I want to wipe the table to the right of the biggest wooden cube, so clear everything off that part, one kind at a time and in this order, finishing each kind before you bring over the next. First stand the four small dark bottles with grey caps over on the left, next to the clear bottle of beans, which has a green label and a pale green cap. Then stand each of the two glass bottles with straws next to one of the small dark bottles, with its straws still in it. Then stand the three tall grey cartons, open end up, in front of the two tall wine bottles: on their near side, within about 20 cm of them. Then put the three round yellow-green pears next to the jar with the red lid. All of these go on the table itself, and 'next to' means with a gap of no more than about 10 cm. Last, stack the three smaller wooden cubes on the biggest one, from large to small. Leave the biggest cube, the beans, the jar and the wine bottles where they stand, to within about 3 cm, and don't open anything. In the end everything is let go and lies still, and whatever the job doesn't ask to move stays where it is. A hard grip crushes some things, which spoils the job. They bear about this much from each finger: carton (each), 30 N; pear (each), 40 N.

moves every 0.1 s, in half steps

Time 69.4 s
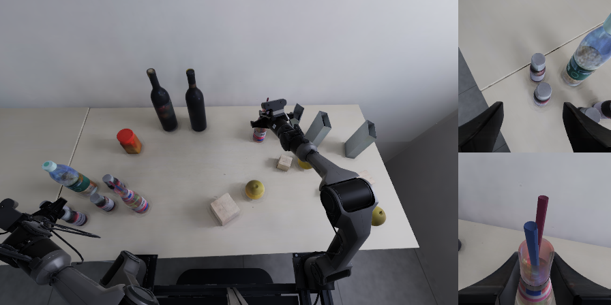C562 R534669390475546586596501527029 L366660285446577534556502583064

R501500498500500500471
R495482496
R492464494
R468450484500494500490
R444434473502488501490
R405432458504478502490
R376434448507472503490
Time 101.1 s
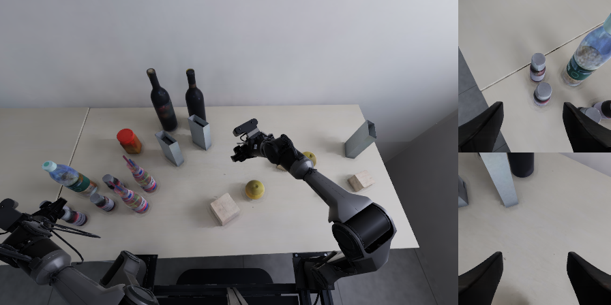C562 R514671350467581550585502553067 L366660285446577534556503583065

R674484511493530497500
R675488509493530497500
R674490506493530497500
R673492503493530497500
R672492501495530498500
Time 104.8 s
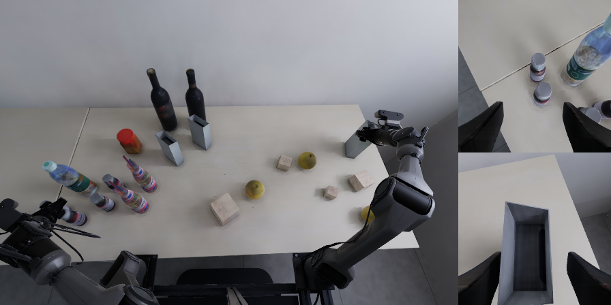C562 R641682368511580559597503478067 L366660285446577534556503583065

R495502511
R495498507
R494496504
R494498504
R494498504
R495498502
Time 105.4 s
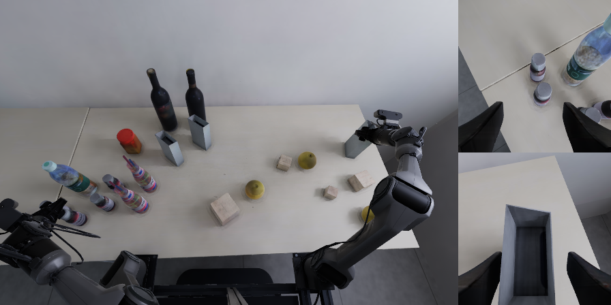C562 R640682369512579560598502478067 L366660285446577534556503583065

R497498503
hold
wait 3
R501500498500500500495
R501500498500500500495
R501500498500500500492
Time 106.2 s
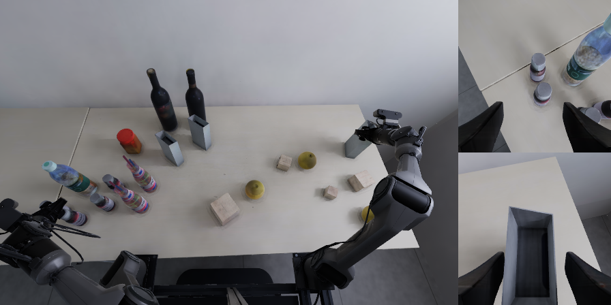C562 R640682369511579560598502478062 L366660285446577534556503583065

R501500498500500500492
R501500498500500500492
R500500500500500500492
R500500500500500500492
R500500500500500500492
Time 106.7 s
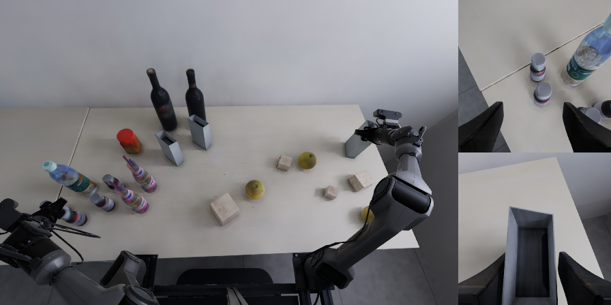C562 R640682369511579560598502478047 L366660285446577534556503583065

R500500500500500500492
R500500500500500500492
R500500500500500500492
R500500500500500500492
R500500500500500500492
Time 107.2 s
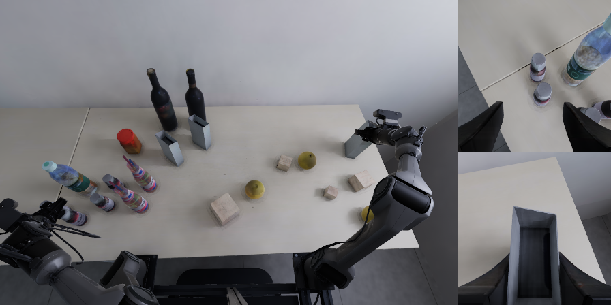C562 R640682369511579560598502478038 L366660285446577534556503583065

R500500500500500500495
R500500500500500500506
R494480499
R488462502
R456436505500496500500
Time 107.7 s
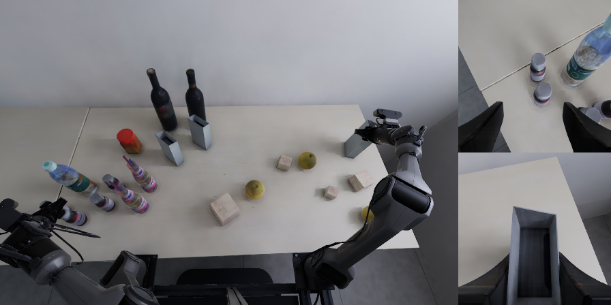C562 R639680370511580560598503479038 L366660285446577534556503583065

R427412507501492498500
R384408511503486499500
R358414510503482499500
R341432505500480500500
R334452500497480501500
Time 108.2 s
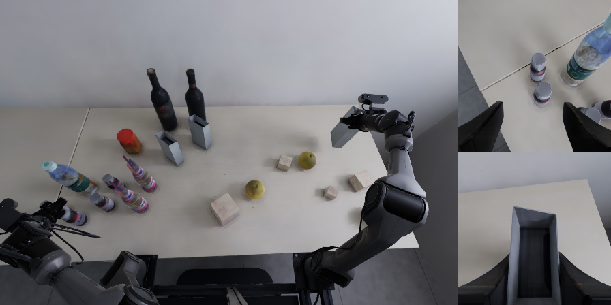C562 R614664373504578562599502490038 L366660285446577534556503583065

R335466493496480500500
R336472492496482500500
R336476485497482501500
R335480483498482499500
R336488476498482499500
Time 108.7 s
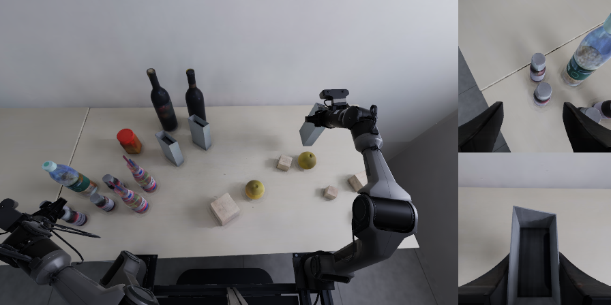C562 R578659372494579561600503506038 L366660285446577534556503583065

R337494473498482499500
R341500470500482500500
R344502467503482499500
R343506464503480499500
R343508464503480499500
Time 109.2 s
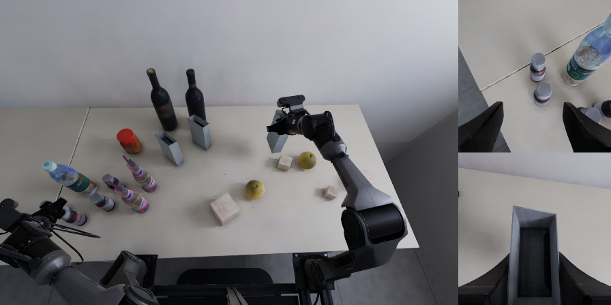C562 R543660365485580558598503521038 L366660285446577534556503583065

R344510462504480500500
R345514461504482500500
R345520461503482499500
R345526461501482498500
R344524462501482498500
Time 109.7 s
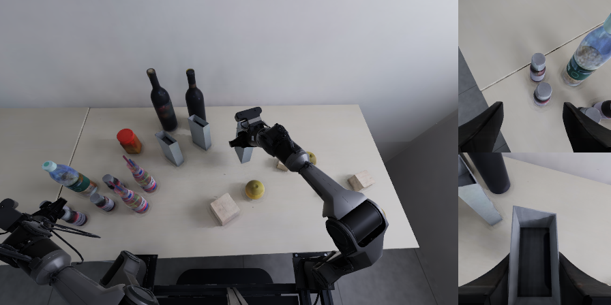C562 R509664356476580555593503536038 L366660285446577534556503583065

R342520466502482501500
R341518474504484502500
R344522482503486499500
R357530507503490499500
R371538526501494498500
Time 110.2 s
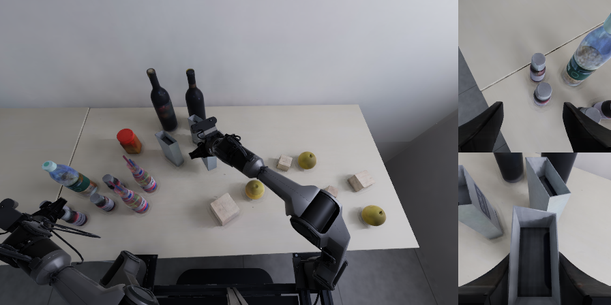C562 R475670351468579553588504548038 L366660285446577534556503583065

R407546538
R442554542
R473550532
R489542521
R499528513
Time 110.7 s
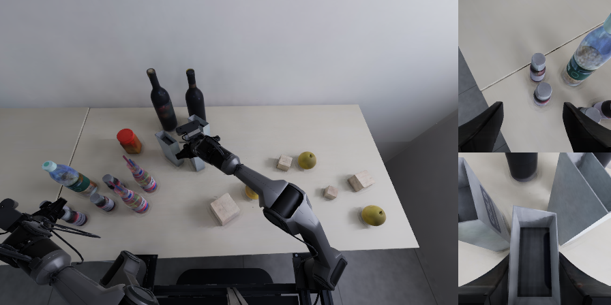C562 R464681356469580551588504548038 L366660285446577534556503583065

R499516513
R500512509
R504510506
R505510504
R505510504
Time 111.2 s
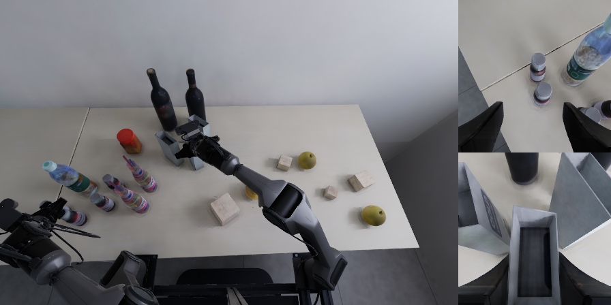C562 R463681357468579552588504548038 L366660285446577534556503583065

R505510504
R505510504
R505510504
R505510502
R504508502
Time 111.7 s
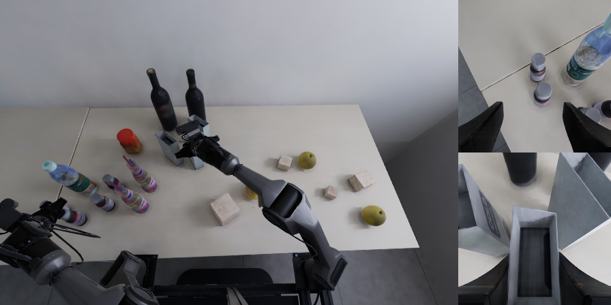C562 R463681358468579553588504547038 L366660285446577534556503583065

R504508502
R504508500
R504508500
R504508500
R504506500
R504506500
R503506499
R503506499
R503506499
R503506499
R503504499499500497530
R503504499499500497530
R502500501500500500519
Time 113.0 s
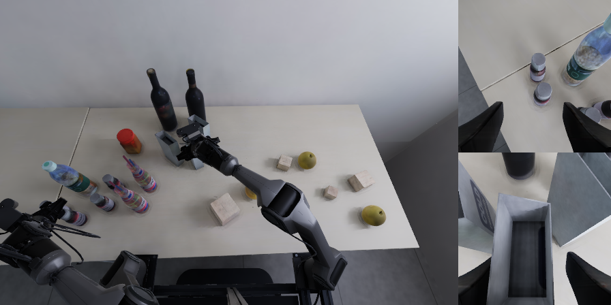C562 R465685358471580552588502547066 L366660285446577534556503583065

R497482501
R493474501504500506500
R493474501504500506500
R493476501504500506500
R499460493 L518488508500506500500
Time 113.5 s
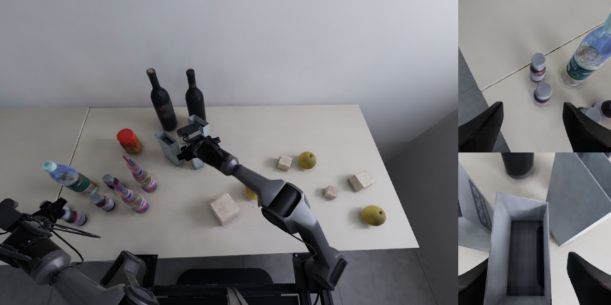C562 R465684358470580552588502547067 L366660285446577534556503583065

R503448484 L537476516501514503500
R511418479503496503500 L570456529501530503500
R522400475502496501500 L595434537503542503500
R534400482503492499500 L619422543505554504500
R542402494502492501500 L631422544505562504500
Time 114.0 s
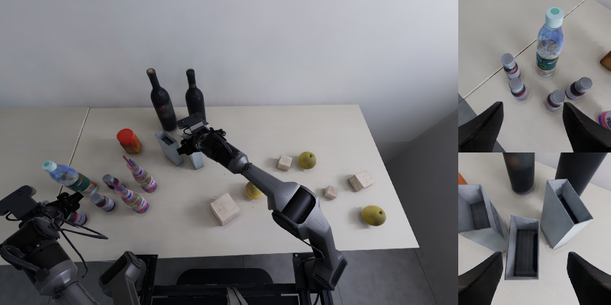C562 R468666355467577554587502550067 L383650292456576548576503565065

R565430500496492498500 L628436541504564502500
R584460502491494496500 L621446538502560501500
R616498494484494491500 L612460534502556501500
R637528486480496487500 L606468533503554499500
R653548479476496485500 L605478530501552498500
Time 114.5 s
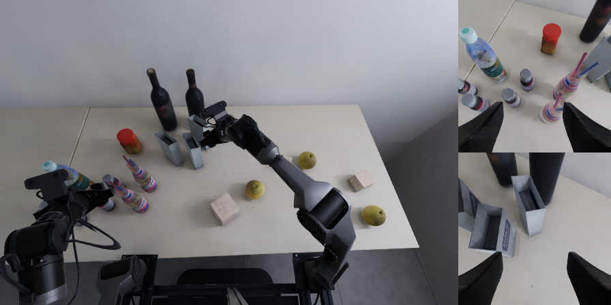C562 R490659355468581549585502553067 L407640300480574564596503527065

R656552478476496485500 L608486532498552499500
R657548481479496489500 L616500533494552499500
R655544485480496491500 L621508533492550499500
R657542486482496492500 L638522530489552500500
R657542486484494493500 L652530527487554501500
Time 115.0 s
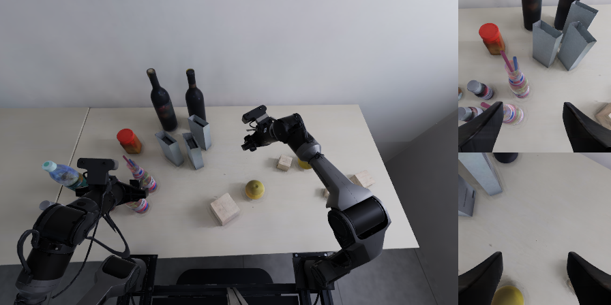C562 R524667354475589538585501553067 L432642306506578562599503488065

R656544483485494494500 L660540524487552501500
R655546480485494494500 L663546521487550501500
R654548478487494494500 L664552519488546503500
R653548475487494494500 L663558517488544503500
R651548474488496497500 L664562515490542502500
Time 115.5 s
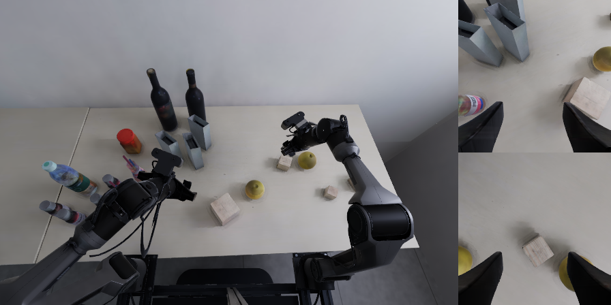C562 R558675351479593531584500555067 L464655310520586547589504455065

R650546476490496498500 L662568514490542502500
R636550479491496500500 L664566515491544500500
R621558483490496502500 L664568515492544503500
R579570489489496504500 L665568513495544502500
R544576495491496505500 L663570512495544502500
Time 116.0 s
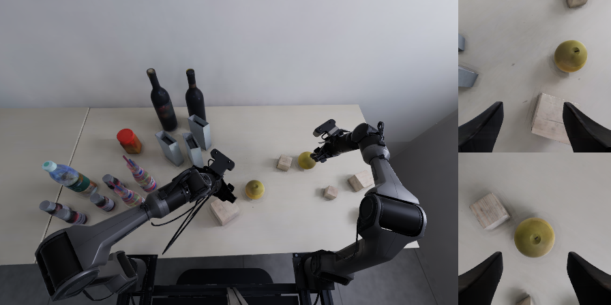C562 R585683348481594528583500556067 L496671313528590534572503431065

R514556497494498504500 L653572510497542501500
R500536500 L642572510498540499500
R496520500 L611568507499530497500
R494514499 L584562508499522497500
R494514499498500505500 L549534504500512496500
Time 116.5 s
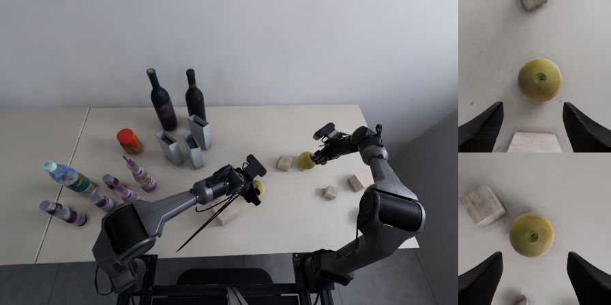C562 R587687348481594527582500557067 L517688316533591525555503417065

R494516499498500505500 L528512501502506496500
R494514499 L517494496
R496510498 L512490497
R498504499 L511492496
L510494498
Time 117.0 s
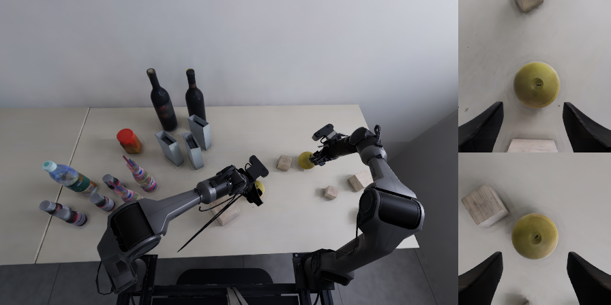C562 R586688348479594527582502557067 L519689316534591524554502416065

L510494498
L505496498
hold
hold
hold
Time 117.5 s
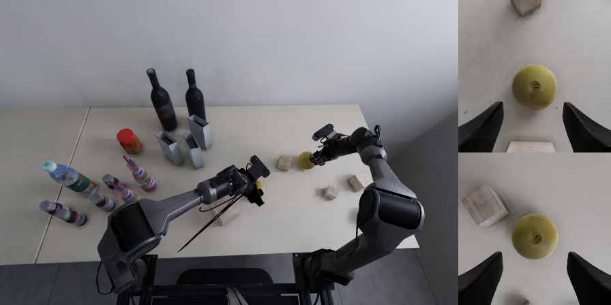C562 R586688348479594527582502557067 L520688315535590525554502416065

R498520505500500500532 L507520503498500499535
R496540509500500500532 L512540507498500499535
R491566516500500500519 L520564513498500499523
R485580520 L523580517500500500505
R483582523 L523582517
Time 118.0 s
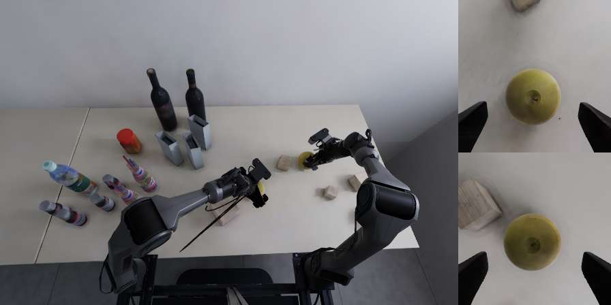C562 R585699350479594526583503556099 L523698317535590524554502416099

R483576523 L523576517
R485558520 L520558513
R488542517 L517542512
R492522509 L510520507
R493508506 L507508505
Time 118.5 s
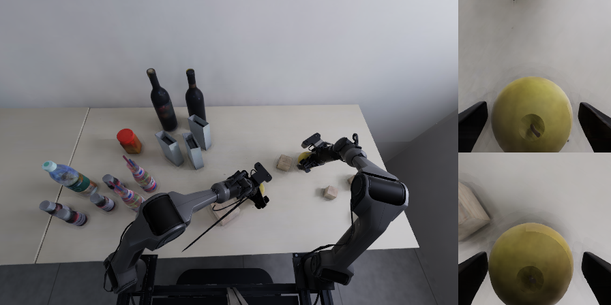C562 R584710353479594527583503556099 L526709319535590524553502415099

R495500502 L503502503
R493498501
R493498501
R493498501
R495498502
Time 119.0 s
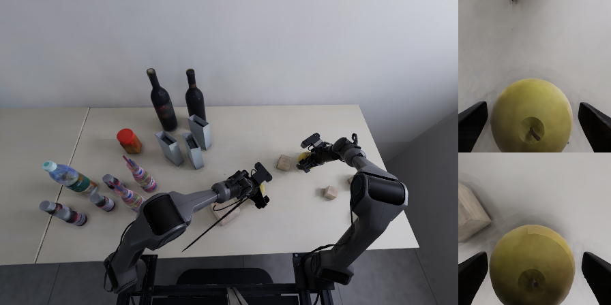C562 R583710353479594527583502556099 L527709319535590524553502415099

hold
hold
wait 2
R500500500500500500495 L500500500500500500495
R500500500500500500495 L500500500500500500495
R500500500500500500490 L500500500500500500490
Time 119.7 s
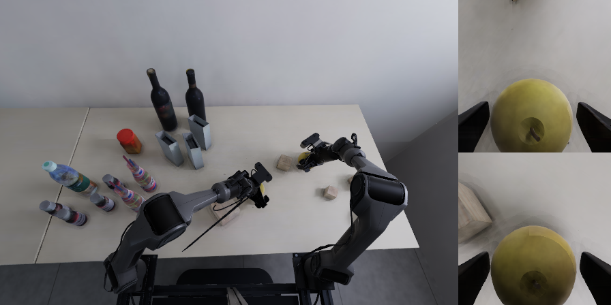C562 R583710353479594527582502557093 L527709319535590524553502415094

R500500500500500500490 L500500500500500500490
R500500500500500500490 L500500500500500500490
R500500500500500500490 L500500500500500500490
R500500500500500500490 L500500500500500500490
R500500500500500500490 L500500500500500500490
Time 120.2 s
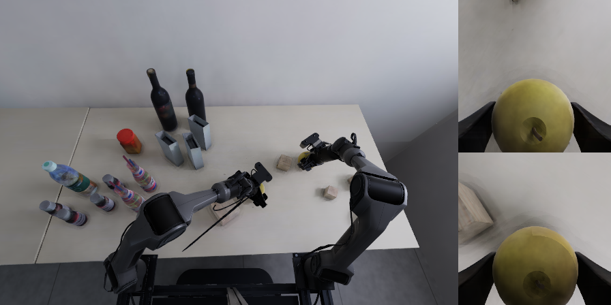C562 R582710353479594526582502557076 L527709319535590524553502415076

R502500501500500500490 L498500499500500500490
R503500499500500500490 L498500499500500500490
R502500501500500500490 L498500499500500500490
R500500500500500500490 L498500499500500500490
R500498500500500500495 L498500499500500500495
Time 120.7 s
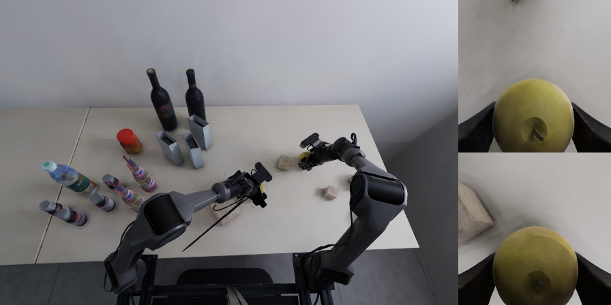C562 R582710353479594526582502557071 L527709319535590524553502415071

R500500500500500500495 L500500500500500500495
R498480499500500500495 L496480500499498502495
R498460499500500500505 L490460502499498502505
R485428494 L463430506497494501500
R475396491 L440400513497490501500
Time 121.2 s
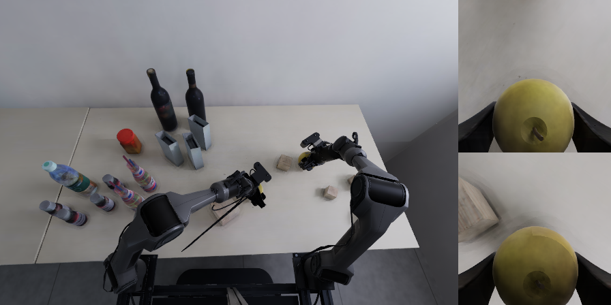C562 R582706352479595524582504556071 L524705319533592523554502416071

R449388493 L408378525500484500500
R423396492503500497500 L385374533499480502500
R386424492 L366384531497478503500
R360446491 L358394530497478503500
R343468495501502498500 L355400526497478503500
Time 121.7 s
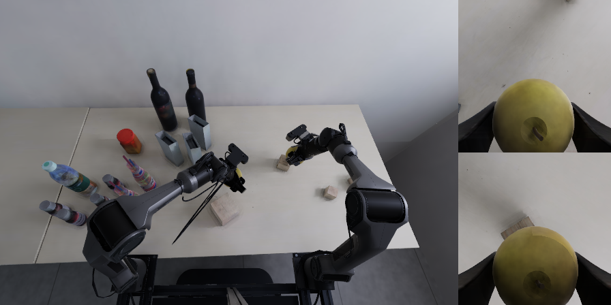C562 R561692350479595523582504558071 L500683325527593526566502425071

R339486493 L355402526497478501500
R340502496 L355406528498476499500
R344512502506504501500 L354410530500476500500
R343522504508504501500 L352416534500476500500
R343524504509504504500 L351422537501474498500
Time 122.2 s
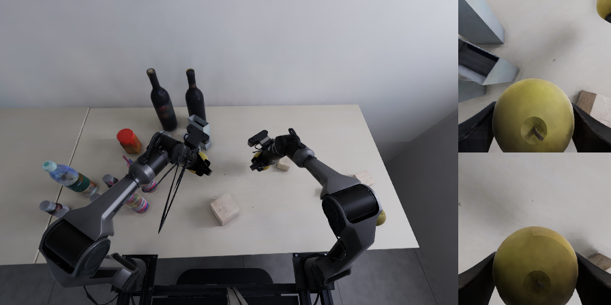C562 R527697346481596520582504558071 L470668332520594528578502437071

R349522506511502505500 L352430549502474496500
R355520507511502505500 L353436558503472497500
R389526510511502505500 L353450567505472498500
R416532512511502505500 L353462571505472498500
R453530517511502505500 L354482574503474497500
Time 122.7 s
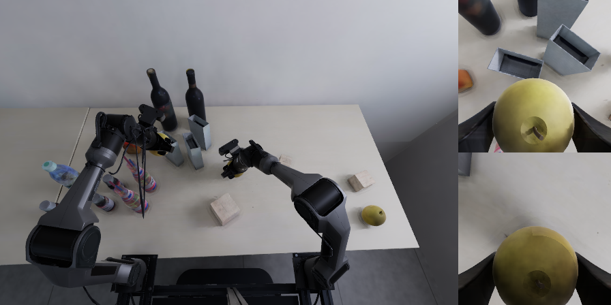C562 R504707343480596522582504558071 L438659346514593533590503456071

R472524518509502504500 L354494574503476497500
R485512520509502504500 L354502569503480497500
R490506518509500504500 L351506566506482496500
R491504516507500503500 L350512559508484497500
R494504513506500501500 L349518556508484497500
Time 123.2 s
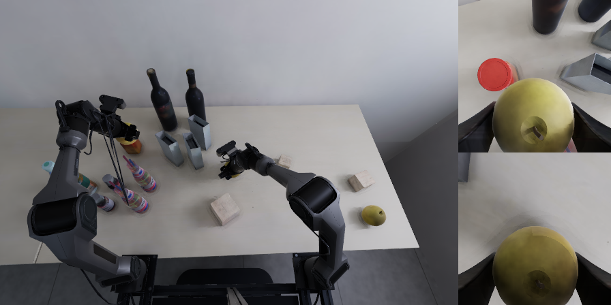C562 R502710344479595524582504557071 L407664359510593535595502470071

R495504511 L352526555510486498500
R496502509 L352532555512486498500
R496502509 L358546556512486498500
R496502509 L364558556512486498500
R496502509 L380574561511486500500
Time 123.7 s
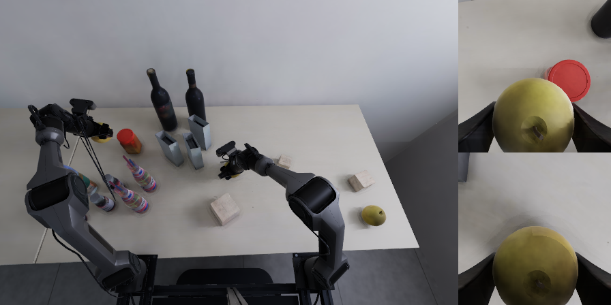C562 R501710345480595525582503557071 L377678369507592538598501481071

R496502509 L393586565511486500500
R497502507 L415596565508486501500
R498502504 L431598564508488501500
L453582554508490501500
L466566542508492501500
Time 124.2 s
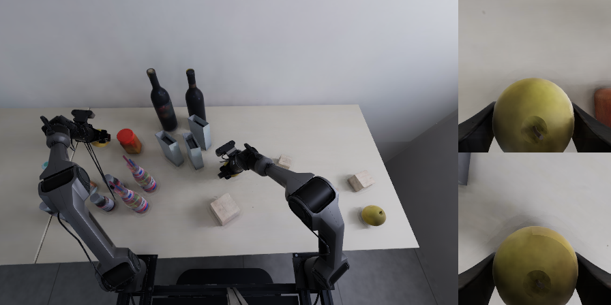C562 R501710345479594526582503557071 L363703379504592539599501488071

L478538530508494501500
L483520525508496501500
L487502520508496501500
L490496518509498500500
L493498512507498499500
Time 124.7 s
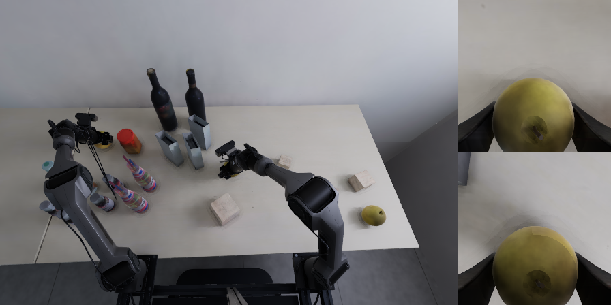C562 R501710345479594526582503557071 L361709382502592540599502490071

L494496508506498501500
L495496507
L495496507
L497498503
L497496503
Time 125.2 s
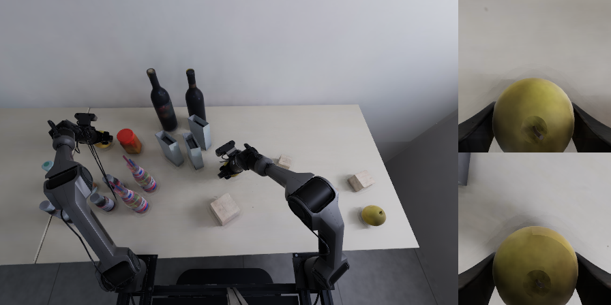C562 R501710345479594526582503557071 L360709382502591542600502491071

L498496504
L499496502
hold
hold
R500500500500500500529 L500498500501500498529
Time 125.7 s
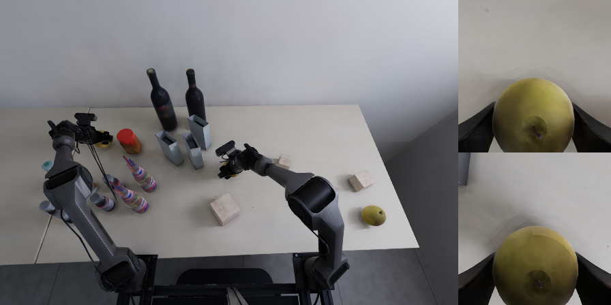C562 R501710346479594526582503557076 L360709383502591542600502491076

R500500500500500500529 L500498500500500500529
R501498498500500500518 L500498500498500499519
R502494496
R502492496
R502494496 L501506494
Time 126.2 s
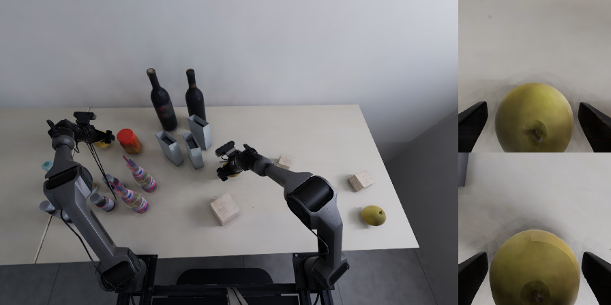C562 R500711346479594527582502557099 L360708384502590544600503491099

R503494497 L501508494
R508474491 L499486487
R513456484 L498464480
R537440470496508498500 L503426462498504499500
R559434460495514498500 L505394448499506502500
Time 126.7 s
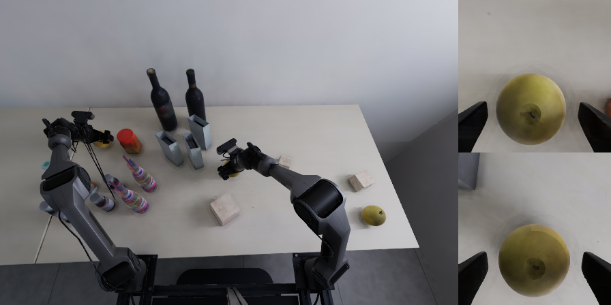C562 R503703344478594528583503556099 L361702380503591542599501490099

R596446446491528496500 L524380436497512501500
R623456438489538495500 L543378431495516502500
R645472432489546495500 L578394436491516500500
R654482432489550495500 L608408442490516502500
R658486434489552495500 L638424453490514502500
